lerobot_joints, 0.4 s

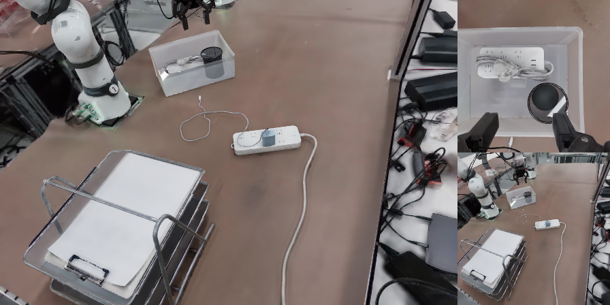R joints 44 -22 0 -148 12 125 -95, 259 311 224, -12 12 -99, 72 69 -1, 63. Camera 877 -614 732, -35 57 -74, 90 41 -11
{"j1.pos": 44.4, "j2.pos": -21.9, "j3.pos": 0.5, "j4.pos": -147.9, "j5.pos": 11.8, "j6.pos": 124.7, "j7.pos": -94.6, "grip.pos": 100}

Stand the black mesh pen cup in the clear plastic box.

{"done": true}
